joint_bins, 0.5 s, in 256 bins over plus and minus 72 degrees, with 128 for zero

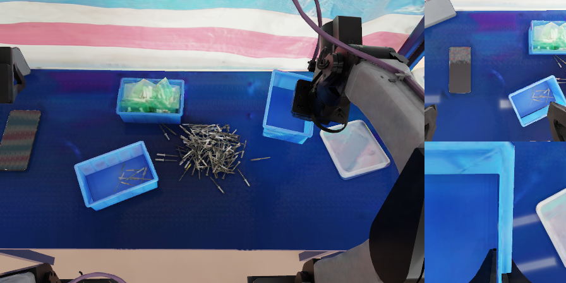R joints -3 94 67 -48 3 10, 346 -255 110, 26 -6 -96, -23 -97 0, 2. L joints 13 75 91 -80 7 11, 276 273 301, 46 -2 -89, 0 -100 2, 90. Camera 3 -16 690, 43 -6 -90, -2 -100 6

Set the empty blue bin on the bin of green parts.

145 135 138 124 132 140 0 125 126 124 129 126 123 223
